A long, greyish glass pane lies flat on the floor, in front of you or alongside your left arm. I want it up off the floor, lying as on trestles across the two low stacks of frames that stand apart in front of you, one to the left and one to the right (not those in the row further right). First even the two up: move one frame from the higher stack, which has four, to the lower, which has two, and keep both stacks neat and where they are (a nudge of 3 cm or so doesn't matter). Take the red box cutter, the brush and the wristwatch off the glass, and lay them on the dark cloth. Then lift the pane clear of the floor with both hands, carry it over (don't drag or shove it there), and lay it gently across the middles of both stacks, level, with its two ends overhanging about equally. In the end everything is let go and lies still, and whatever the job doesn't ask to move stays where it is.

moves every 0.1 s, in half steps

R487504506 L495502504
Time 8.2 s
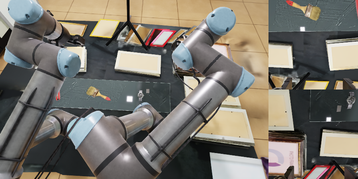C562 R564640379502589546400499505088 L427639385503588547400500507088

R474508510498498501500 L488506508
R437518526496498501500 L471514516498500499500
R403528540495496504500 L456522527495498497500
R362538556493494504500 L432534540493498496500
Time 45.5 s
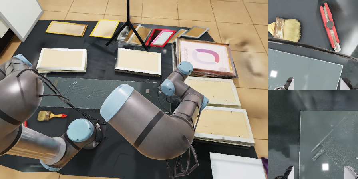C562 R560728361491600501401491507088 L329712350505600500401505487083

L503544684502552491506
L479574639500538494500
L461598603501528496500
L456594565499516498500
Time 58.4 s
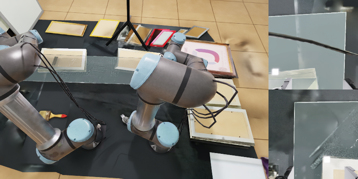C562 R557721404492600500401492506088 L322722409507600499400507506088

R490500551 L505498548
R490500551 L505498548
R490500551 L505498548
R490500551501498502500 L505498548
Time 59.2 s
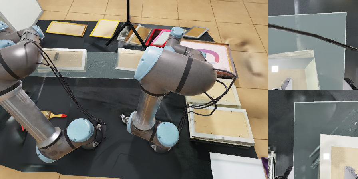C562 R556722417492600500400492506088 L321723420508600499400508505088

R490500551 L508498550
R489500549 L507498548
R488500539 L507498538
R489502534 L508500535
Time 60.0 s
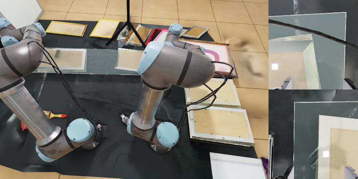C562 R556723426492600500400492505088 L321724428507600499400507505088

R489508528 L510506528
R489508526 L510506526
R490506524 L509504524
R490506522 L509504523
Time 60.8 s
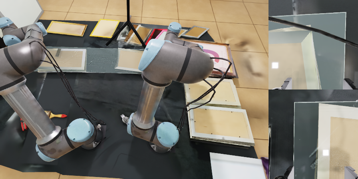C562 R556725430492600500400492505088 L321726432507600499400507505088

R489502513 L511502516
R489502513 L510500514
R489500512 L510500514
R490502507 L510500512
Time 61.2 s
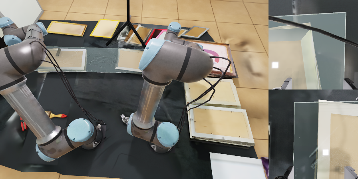C562 R556726432492600500400492505088 L321726433507600499400507505088

R489502505 L511502509
R491504505 L510502507
R490504503 L510504507
R490506503 L510504507
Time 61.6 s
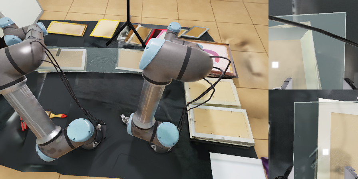C562 R556726432492600500400492505088 L321727434507600499400507505088

R490504503 L510504506
R490506501 L510504506
R489508499 L510506506
R489510499 L511508503
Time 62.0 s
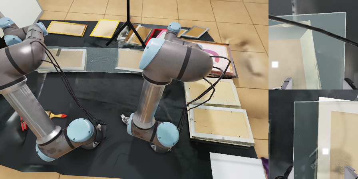C562 R556726433492600501400492505088 L321727434507600499400507505088

R489512499 L511508503
R489510497 L511508503
R489510497 L511508503
R487508498 L513506502
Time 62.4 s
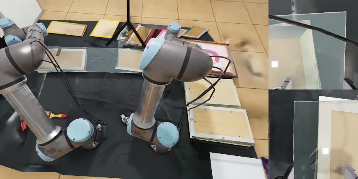C562 R556727433492600501400492505088 L321728434507600500400507505088

R487508498 L513506502
R487506498 L513506502
R487506498 L513506502
R487506498 L513504501
R487506498 L513504501
R487506498 L513504501
R489506497 L513504501
R487506498 L513504501
R487506498 L513504501
R487504498 L513504501
R489504497 L513504501
R487504498 L513504501
R489504497 L513504501
R493504496 L507504502
R499504496 L502504501
R507496496 L492496502
R515486496 L484486502
R515450496 L484448501
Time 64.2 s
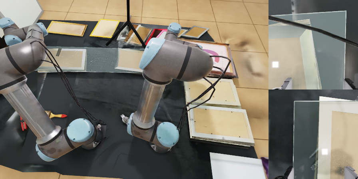C562 R556727432491600501401491505088 L320728435508600499400508505088

R516412499 L484412501
R513364501 L487364499
R508328500 L492326500
R506318500 L496314499
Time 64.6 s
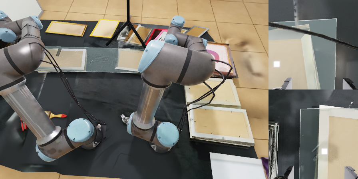C562 R558713432491600500401491505088 L319714435508600499401508505088

R504318499 L498316499
R502350499 L498348499
R501382498 L497378497
R501422498 L497418497
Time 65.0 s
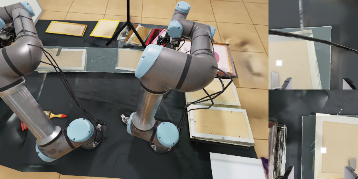C562 R558696433491600500401491505088 L319697435508600499401508505088

R501452498 L499448498
R502472499 L499470498
R500484500 L499482498
R500492500 L499488498
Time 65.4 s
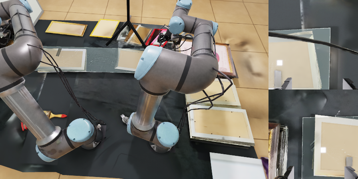C562 R558690432491600501401491505088 L318692435508600499401508505088

L499490498
L499492498
L500494500
R500504500
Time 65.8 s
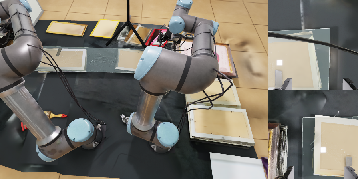C562 R558690432491600501401491505088 L318691435508600499400508505088

R500504500
R500504500
hold
hold
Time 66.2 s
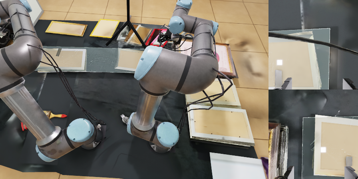C562 R558690432491600501401491505088 L318691435508600499400508505088

hold
hold
hold
hold
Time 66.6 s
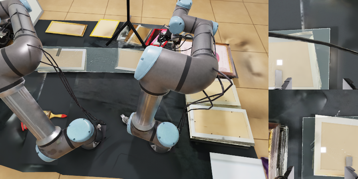C562 R558690432491600501401491505088 L318691435508600499400508505088

hold
hold
hold
hold
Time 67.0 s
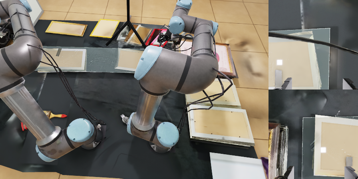C562 R558690432491600501401491505088 L318691435508600499400508505088

hold
hold
hold
hold
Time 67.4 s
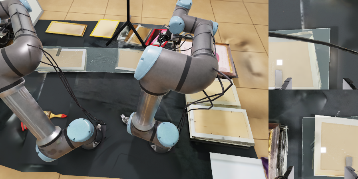C562 R558690432491600501401491505088 L318691435508600499400508505088

done
